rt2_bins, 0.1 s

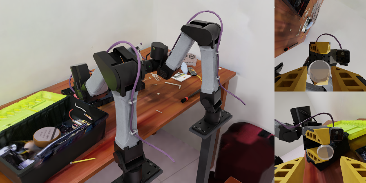R 325 -20 196, 22 98 4, 88 -18 -45, 50. L 333 28 184, 22 -97 -14, 48 -1 88, 32. Camera -482 670 733, 62 -60 -51, -69 -72 0

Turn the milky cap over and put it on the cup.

0 128 128 128 128 128 128 116 128 128 128 128 128 128 177
